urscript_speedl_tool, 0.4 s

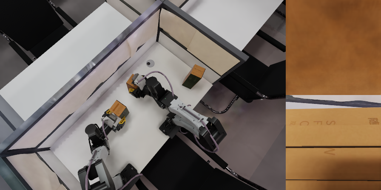R -44 860 290, -73 51 46, 54 0 84, 66. L -139 913 125, 57 25 78, 81 -2 -58, 69. Camera 1009, 0 97 26, 100 0 0

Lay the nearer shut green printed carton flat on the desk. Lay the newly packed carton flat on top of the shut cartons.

speedl(in_tool([0.000, 0.000, 0.000, 0.00, 0.00, 0.00]), a=5) # right
rq_move(81) # right
speedl(in_tool([0.002, -0.001, 0.001, 0.00, 0.00, 0.01]), a=5) # left
rq_move(81) # left
